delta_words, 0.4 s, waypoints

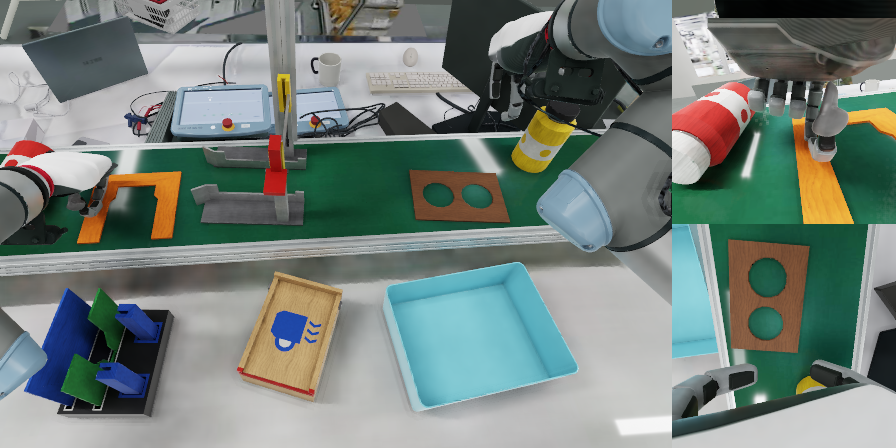R 306 424 550, 0 100 0, -7 0 100, 42, tips -27 90 210, -26 151 213, -33 93 138, -54 91 136, -77 93 132. L -435 634 462, 0 100 1, -7 -1 100, 0, tips 4 120 188, 7 136 190, 21 107 130, 41 110 127, 63 116 119. Camera 825, 4 83 56, 100 -5 0

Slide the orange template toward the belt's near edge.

R right 1 tipaway 0 open 7t500501500i500499500m500500500r500500500 L down 6 tipaway 0t500500500i500500500m500500500l500500500
